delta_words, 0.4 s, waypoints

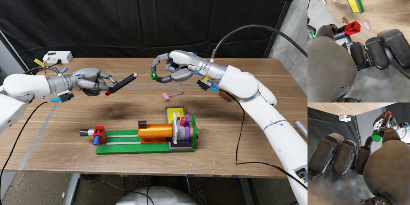R 0 387 473, -78 63 -4, 35 38 -86, 19, tips -54 -151 226, -53 -179 225, -27 -140 130, -8 -146 121, 9 -152 116. L -148 436 461, 85 42 -33, 12 44 89, 17, tips -57 158 216, -58 185 217, -28 152 127, -8 158 118, 9 162 111. Camera 642, -1 74 67, 100 2 0

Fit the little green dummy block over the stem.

R left 3 up 1 near 1 tipaway 0 close 8t500500500i500500500 L right 8 up 5 away 2 cw 1 tipright 1 close 8t500499500i500500500m500500500r500500500
